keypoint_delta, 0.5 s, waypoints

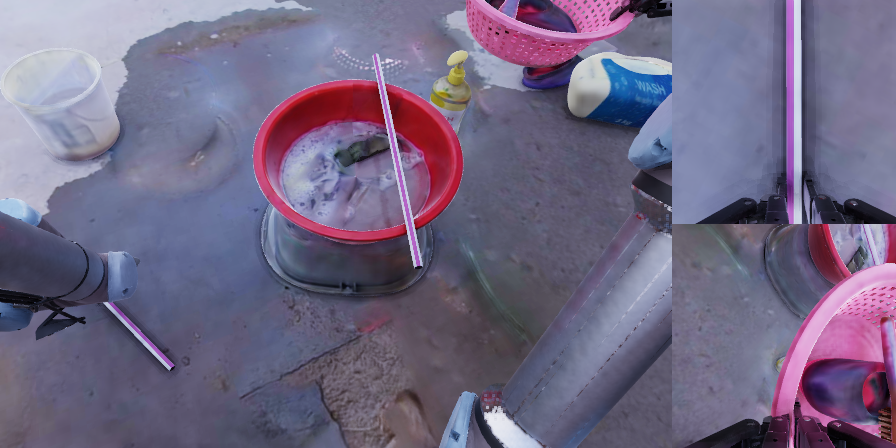R 498 449 694, -39 89 21, -81 -45 38, 5. L -502 881 343, 0 100 0, -65 0 -76, 17. Camera 897, 1 86 51, 100 -1 0

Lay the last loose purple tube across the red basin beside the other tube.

R500500500496498502504502498 L506473502510501513488501486
